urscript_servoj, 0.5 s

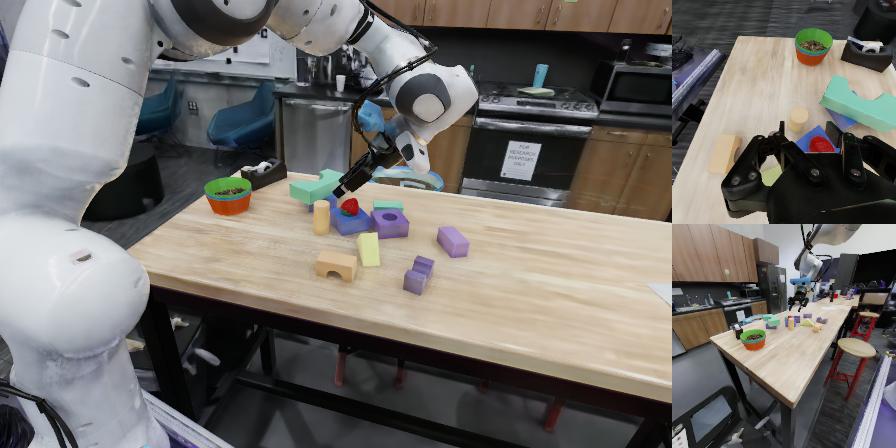R joints -1 30 -24 -92 44 85 38, 579 -55 122, -19 68 -71, 97 26 0, 66. Camera -141 -401 478, 78 38 -49, 45 -89 2
servoj([-0.0231, 0.5176, -0.4183, -1.5981, 0.7705, 1.4897, 0.6717])
rq_move(66)

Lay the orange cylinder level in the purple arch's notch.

servoj([0.0072, 0.5204, -0.3807, -1.7129, 0.7913, 1.6112, 0.6365])
